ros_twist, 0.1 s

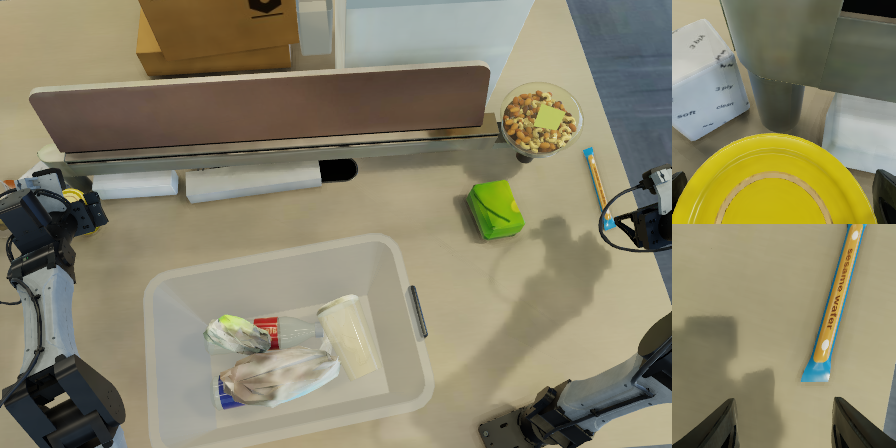R 269 -619 115, 56 1 -83, 0 -100 -1, 47. L 687 379 74, 80 -4 -60, -5 -100 0, 92. Camera 112 30 951, 37 -14 -92, -35 -94 0

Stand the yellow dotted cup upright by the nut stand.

right_twist: {linear: {x: 0.000, y: 0.000, z: 0.000}, angular: {x: 0.00, y: 0.00, z: 0.00}}
right_gripper: {position: 0.048}
left_twist: {linear: {x: -0.008, y: 0.010, z: -0.004}, angular: {x: 0.01, y: -0.02, z: 0.00}}
left_gripper: {position: 0.086}
